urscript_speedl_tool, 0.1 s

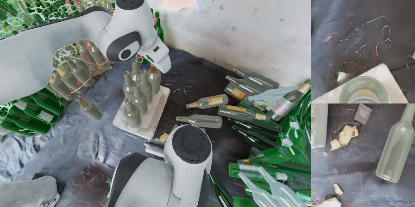R 69 542 39, 2 100 -1, 96 -2 -29, 78. L -13 487 417, 17 97 16, 69 0 -72, 51. Camera 866, 0 91 41, 100 0 0

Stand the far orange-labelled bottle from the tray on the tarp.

speedl(in_tool([0.000, 0.000, 0.000, 0.00, 0.00, 0.00]), a=5) # right
rq_move(1) # right
speedl(in_tool([-0.003, 0.001, 0.036, 0.00, 0.00, 0.00]), a=5) # left
rq_move(84) # left
